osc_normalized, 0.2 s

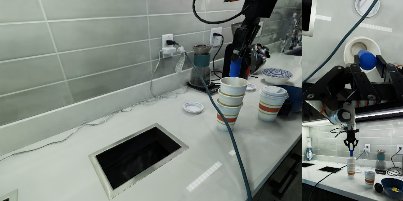R 607 169 274, 14 14 -98, 72 -70 0, 29. Camera 97 429 397, 89 4 -46, 1 -100 -6

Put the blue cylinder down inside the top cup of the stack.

[-0.004, -0.003, -0.013, -0.009, 0.009, -0.002, 0.57]
